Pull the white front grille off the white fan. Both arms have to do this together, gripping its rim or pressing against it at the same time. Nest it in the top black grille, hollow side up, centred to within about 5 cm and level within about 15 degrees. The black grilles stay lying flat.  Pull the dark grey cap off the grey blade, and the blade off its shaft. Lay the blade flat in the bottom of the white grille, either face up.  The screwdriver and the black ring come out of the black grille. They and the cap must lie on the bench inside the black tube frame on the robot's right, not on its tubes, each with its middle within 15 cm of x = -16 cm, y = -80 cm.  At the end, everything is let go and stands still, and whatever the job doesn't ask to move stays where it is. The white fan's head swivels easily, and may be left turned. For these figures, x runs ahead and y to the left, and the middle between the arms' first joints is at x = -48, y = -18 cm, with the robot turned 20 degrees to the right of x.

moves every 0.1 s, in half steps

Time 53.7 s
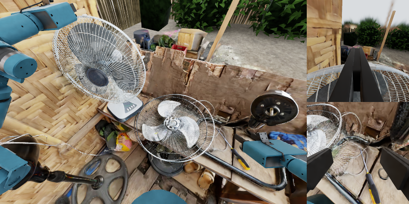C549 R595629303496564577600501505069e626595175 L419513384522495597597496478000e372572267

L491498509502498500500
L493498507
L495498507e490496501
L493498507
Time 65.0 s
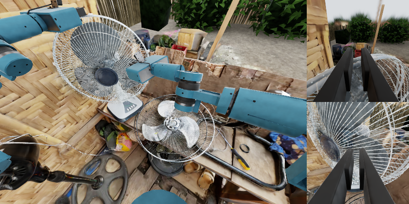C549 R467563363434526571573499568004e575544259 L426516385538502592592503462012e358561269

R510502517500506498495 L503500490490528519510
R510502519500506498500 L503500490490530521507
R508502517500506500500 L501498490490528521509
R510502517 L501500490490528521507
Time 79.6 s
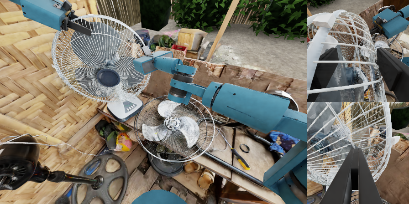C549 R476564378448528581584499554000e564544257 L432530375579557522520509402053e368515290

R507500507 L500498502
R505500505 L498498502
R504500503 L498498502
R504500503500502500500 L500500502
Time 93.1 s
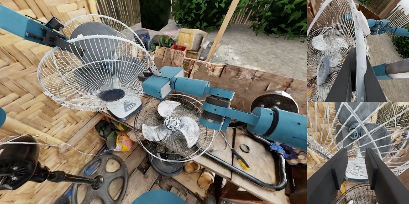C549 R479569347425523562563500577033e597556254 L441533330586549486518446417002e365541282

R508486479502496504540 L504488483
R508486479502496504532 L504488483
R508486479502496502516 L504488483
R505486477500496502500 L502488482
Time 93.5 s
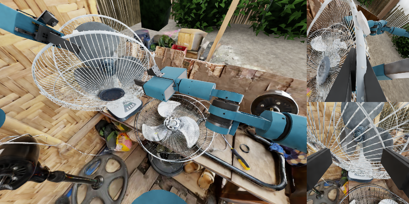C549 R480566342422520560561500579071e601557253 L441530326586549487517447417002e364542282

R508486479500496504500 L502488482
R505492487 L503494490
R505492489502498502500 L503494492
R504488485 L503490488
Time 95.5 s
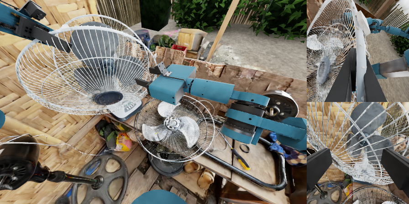C549 R483558333419514556557500582071e608560249 L443525317586549485517446418002e363542281

R502496498 L502498496
R502498496 L500496496
R500498496 L500496498
R500496496500498502500 L502498498
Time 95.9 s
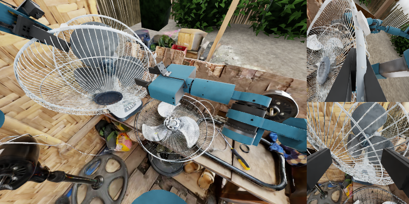C549 R483557332418514556556500583071e608560249 L443524317586549485517446418002e363542281

R502496496 L502498498
R502498498 L500498496
R500498496 L500498496
hold
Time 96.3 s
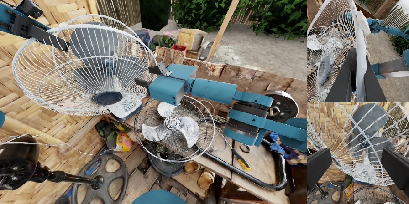C549 R483557331418514555556500583071e609560249 L443524316586549485517446418002e363542281

hold
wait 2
R504502498497498504500e506502497
R517506490490500515500e514520482
R534510480479502529500e523546457
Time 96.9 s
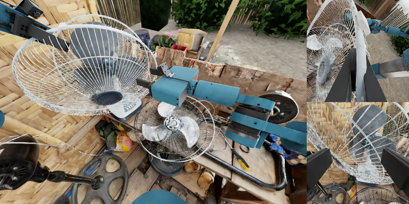C549 R486557329417510554555509583071e611563245 L443524316586549485517446418002e363542281

R553518469471502540500e530566434
R572522461462502551500e538578413
R593528453459502557500e543582390
R612530446457502562500e547580371
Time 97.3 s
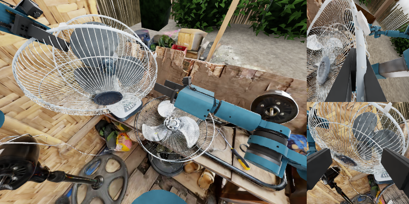C549 R502560320417491555543552574071e619579226 L443524316586549485517446418002e363542281

R630532438457504562500e547572355
R640540423459502559500e547564339
R641538417462500555500e543544340
R635532413468500548500e540526348
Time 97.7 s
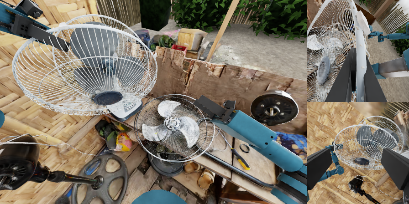C549 R530566304425472560512584554071e628590195 L443524316586549485517446418002e363542281

R622528413471500542500e537510359
R605520417476498535500e531498375
R586514427481496528500e524492398
R562510444486496520500e519490425
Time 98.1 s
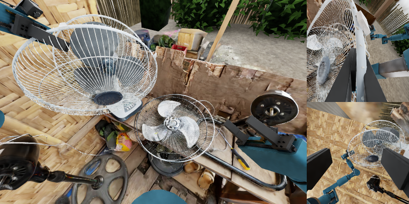C549 R551569288431464564489591539071e634591171 L443524316586549485517446418002e363542281

R534506466493498509500e511492456
R512502486e504496483
hold
hold
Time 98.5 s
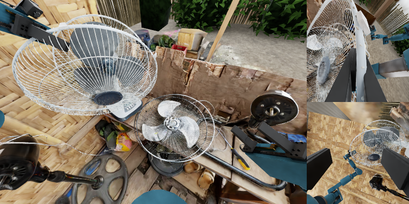C549 R554570285432464564486592537071e636590167 L443524316586549485517446418002e364544281

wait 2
L521514504504500498499e512514499
L575550507511504493499e543548493
L645588501520510485499e584588482
L699608482529514476499e620618463
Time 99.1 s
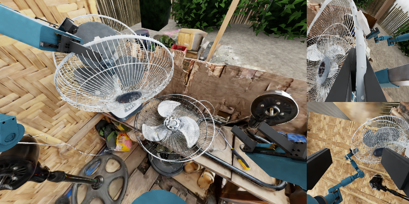C549 R554570285432464564486592537071e636590167 L465536318589544489510456411002e376555278

L728602456539514469499e641632437
L732572434544510461499e651628411
L712530416545504456499e646614394
L668494421542498461499e626584394
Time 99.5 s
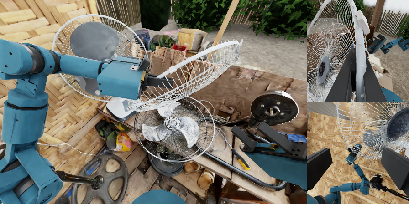C549 R554570285432464564486592537071e636590167 L511547305598520495497488401002e404579261

L623466433534496464499e602556409
L568470460519496476499e561530440
L524486485507498491499e523510477
L503498496
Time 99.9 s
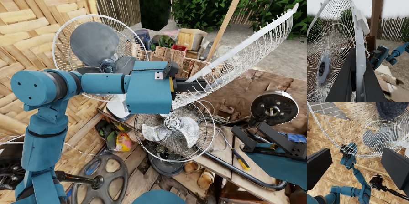C549 R554570285432464564486592537071e636590167 L523543298600506499498501400002e416586250

hold
hold
hold
L499526506507498505499e491506495
L494598519518490518499e466522482
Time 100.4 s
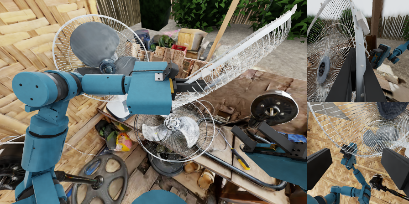C549 R554570285432464564486592537071e636590167 L523547299600509501500506400002e414587249

L483684524532486532499e435540461
L461752513546488547499e411550444
L440782487557496556499e397550434
L426776456559508557499e395542428
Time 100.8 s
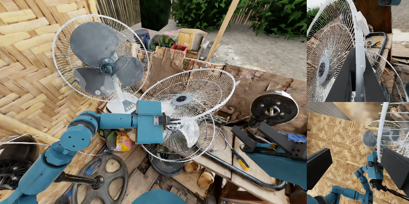C549 R554570285432464564486592537071e636590167 L514599300590539516498543410002e397596238

L424742435555516552499e403530431
L433686427543520541499e422520441
L455610447525516525499e453510463
L483542478509506509499e484504486
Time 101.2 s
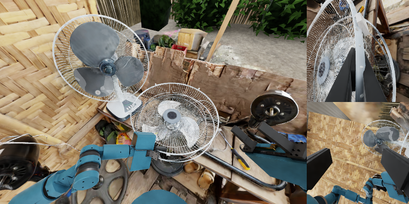C549 R554570285432464564486592537071e636590167 L502632289580556519475562425002e382600228

L497508494
hold
hold
hold
L500512502
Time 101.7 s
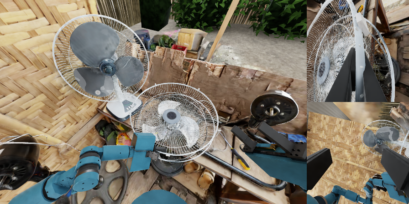C549 R554570285432464564486592537071e636590167 L502633289580557520474562426002e382601227

L500524504
L498528504
L498528504
L498528504498502500499
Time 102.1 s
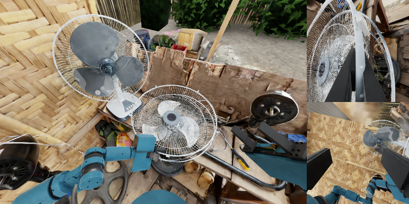C549 R554570285432464564486592537071e636590167 L502639289580556519474562425002e382601227

L498528504
L498528504e505502495
L500528502e509504491
L500526502
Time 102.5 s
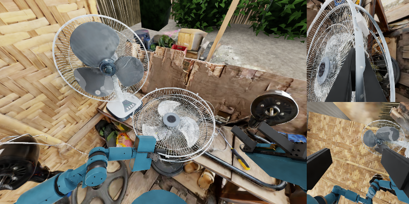C549 R554570285432464564486592537071e636590167 L502645290580557518474561425002e382601227

L500528500
L500522500
L500508500500500500514
L500502500500500500510
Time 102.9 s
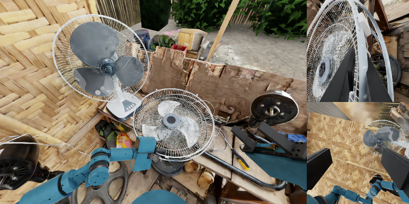C549 R554570285432464564486592537071e636590167 L501648290580557519473562427009e382601227

L500500500500500500505
hold
hold
hold
hold
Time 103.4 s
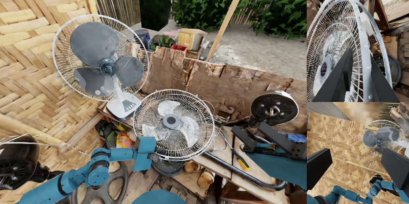C549 R554570285432464564486592537071e636590167 L502648290580556519473563427012e382601227

L491468479
L483436456
L478424466500500498515
L476422485500500500515
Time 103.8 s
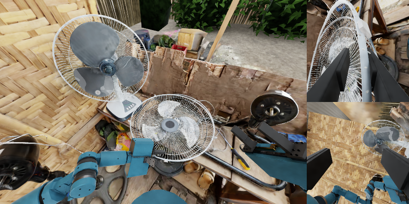C549 R554570285432464564486592537071e636590167 L499634284581556518473562426024e379601223

L474416501500500500528
L471414508500500500523
L469412514500498500534
L471412514500500500523
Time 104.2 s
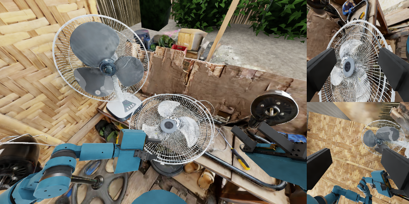C549 R554570285432464564486592537071e636590167 L493615285581556519474562426066e376600227

L485448508502500498511
L497486504
hold
hold
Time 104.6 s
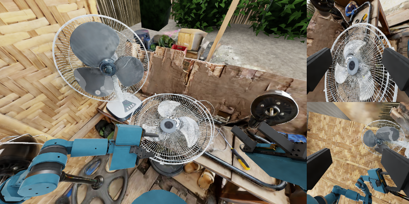C549 R554570285432464564486592537071e636590167 L491611287581555520475563427072e374598229

hold
L498500504498498502500e500498504
L496500517498494502500e504500503
L494500531498488500500e506500501
L489502544496480498500e508502501
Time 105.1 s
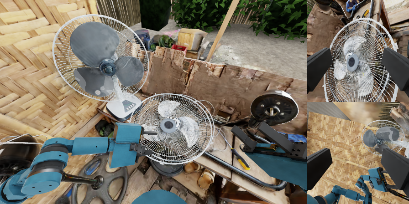C549 R554570285432464564486592537071e636590167 L490612291579556524479561424072e375598230

L485502558496474498500e512502501
L480500571494470499500e519502504
L475496580494466499500e521502506
L470492586494460497500e523500505
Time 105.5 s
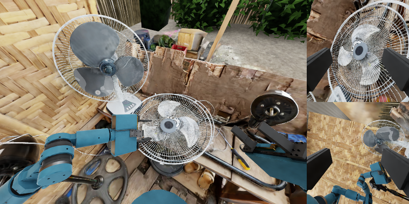C549 R554570285432464564486592537071e636590167 L485611307572557540500558418072e379599230

L465490593493456495500e525502505
L459488596495456493500e527502505
L453484596497452488500e527500505
L447480595496450486500e527500505
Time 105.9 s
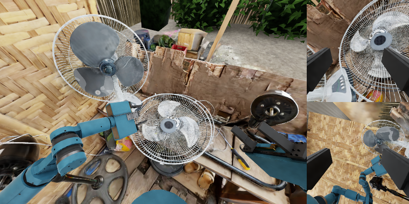C549 R554570285432464564486592537071e636590167 L475609328557554561533553422072e384599231

L442476592496450484500e531500506
L438470590500448482500e533500506
L436468584502450482500e533498506
L433468577502452480500e533498506
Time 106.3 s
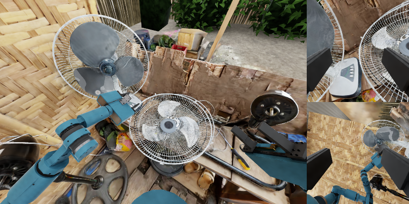C549 R554570285432464564486592537071e636590167 L461602347537548580567546442072e391599233

L434464568505452477500e533498504
L435462560507454477500e533498504
L436462554509456475500e533496504
L439462548511458475500e531496504
